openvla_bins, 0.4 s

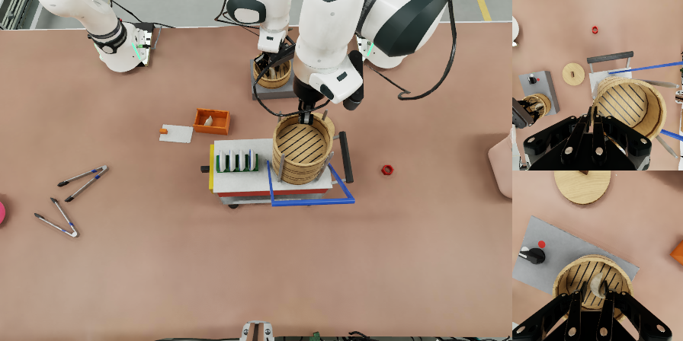R 58 -374 1054, 2 35 94, -85 49 -17, 41. L 116 -133 700, 2 35 94, -11 93 -35, 8. Camera 933, -2 -35 -94

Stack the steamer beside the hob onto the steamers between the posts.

128 128 128 130 128 128 3 128 128 128 128 129 128 75
